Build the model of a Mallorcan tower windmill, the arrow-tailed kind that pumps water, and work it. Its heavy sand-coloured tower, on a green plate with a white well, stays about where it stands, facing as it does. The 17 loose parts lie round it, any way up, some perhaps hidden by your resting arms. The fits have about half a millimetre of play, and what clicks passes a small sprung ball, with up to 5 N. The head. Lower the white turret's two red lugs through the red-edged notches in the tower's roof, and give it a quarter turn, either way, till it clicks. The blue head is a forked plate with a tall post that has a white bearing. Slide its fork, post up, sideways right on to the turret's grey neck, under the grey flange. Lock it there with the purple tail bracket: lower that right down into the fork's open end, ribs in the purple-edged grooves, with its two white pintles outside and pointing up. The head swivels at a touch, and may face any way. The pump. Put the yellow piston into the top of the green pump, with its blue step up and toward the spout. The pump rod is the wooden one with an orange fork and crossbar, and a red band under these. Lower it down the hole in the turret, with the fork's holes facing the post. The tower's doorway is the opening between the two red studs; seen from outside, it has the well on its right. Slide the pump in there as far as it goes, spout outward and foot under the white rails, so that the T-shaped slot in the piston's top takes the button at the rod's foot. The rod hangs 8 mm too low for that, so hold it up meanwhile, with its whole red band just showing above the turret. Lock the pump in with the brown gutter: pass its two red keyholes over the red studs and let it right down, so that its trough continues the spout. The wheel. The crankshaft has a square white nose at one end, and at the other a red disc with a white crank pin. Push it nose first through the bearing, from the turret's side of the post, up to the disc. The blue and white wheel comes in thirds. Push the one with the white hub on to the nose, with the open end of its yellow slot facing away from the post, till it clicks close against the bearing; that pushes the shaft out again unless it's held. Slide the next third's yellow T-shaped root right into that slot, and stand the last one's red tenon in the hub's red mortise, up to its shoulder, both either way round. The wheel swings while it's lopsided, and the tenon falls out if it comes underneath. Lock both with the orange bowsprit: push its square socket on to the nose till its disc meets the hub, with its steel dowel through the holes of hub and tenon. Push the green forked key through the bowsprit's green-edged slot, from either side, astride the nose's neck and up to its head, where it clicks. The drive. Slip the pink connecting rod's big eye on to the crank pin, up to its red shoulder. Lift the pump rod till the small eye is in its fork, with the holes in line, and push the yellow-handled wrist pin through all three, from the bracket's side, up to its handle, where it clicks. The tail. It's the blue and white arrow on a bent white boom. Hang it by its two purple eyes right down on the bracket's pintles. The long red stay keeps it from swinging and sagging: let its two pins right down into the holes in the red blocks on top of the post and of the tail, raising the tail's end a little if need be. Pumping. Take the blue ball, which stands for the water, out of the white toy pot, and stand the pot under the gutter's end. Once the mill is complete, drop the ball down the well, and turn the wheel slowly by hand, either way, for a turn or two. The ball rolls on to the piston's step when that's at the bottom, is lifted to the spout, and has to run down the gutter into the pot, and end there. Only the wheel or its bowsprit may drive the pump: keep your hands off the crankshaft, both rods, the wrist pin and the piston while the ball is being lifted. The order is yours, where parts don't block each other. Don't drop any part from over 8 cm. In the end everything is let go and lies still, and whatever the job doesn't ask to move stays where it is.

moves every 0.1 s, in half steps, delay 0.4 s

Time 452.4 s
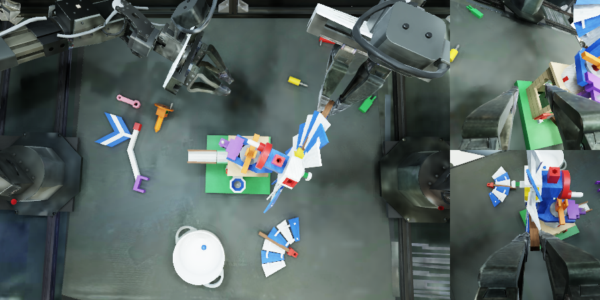C584 R531597274470566432408498538009 L499633296585536462482451415027

R505530506469500511492
R504528505471500509492
R505528503471500509492
R504530502469500511492
